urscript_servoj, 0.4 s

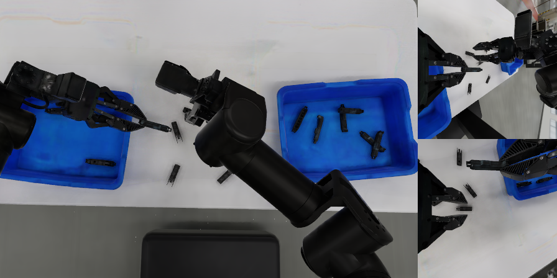R joints -45 -2 53 -79 27 71 65, 492 50 45, 13 32 -94, 94 -35 1, 29. L joints -42 44 -45 -68 18 -10 -85, 445 170 114, -19 -77 -61, -97 25 0, 13. Camera 300 8 851, 14 0 -99, 2 -100 0
servoj([-0.7808, -0.0375, 0.9262, -1.3778, 0.4795, 1.2417, 1.1380]) # right
rq_move(182) # right
servoj([-0.7392, 0.7673, -0.7890, -1.1813, 0.3157, -0.1760, -1.4873]) # left
rq_move(223) # left

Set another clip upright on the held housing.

servoj([-0.7669, -0.0357, 0.9245, -1.3142, 0.3955, 1.1846, 1.0470]) # right
rq_move(255) # left
